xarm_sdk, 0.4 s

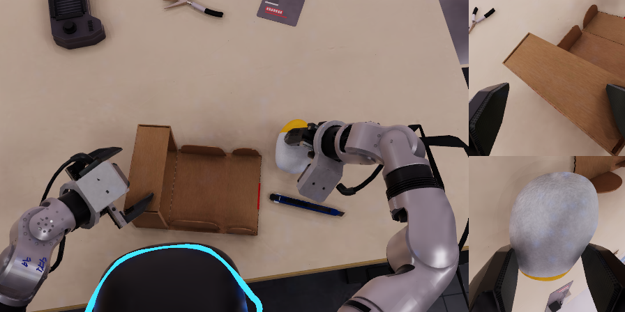R 351 -201 56, 41 36 -84, 29 82 50, 48. L 303 78 118, 58 -63 -51, -81 -48 -33, 81. Camera 23 -39 815, 39 -6 -92, -12 -99 1
right.set_servo_cartesian([350.6, -200.6, 55.8, 149.3, 13.4, 152.7])
right.set_gripper_position(500)
left.set_servo_cartesian([303.1, 77.5, 118.0, -147.3, -52.3, -86.6])
left.set_gripper_position(841)

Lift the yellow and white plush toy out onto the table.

right.set_servo_cartesian([346.5, -211.1, 31.6, 151.1, 13.0, 153.0])
right.set_gripper_position(847)
left.set_servo_cartesian([301.6, 109.4, 144.5, -146.2, -51.3, -86.1])
left.set_gripper_position(848)
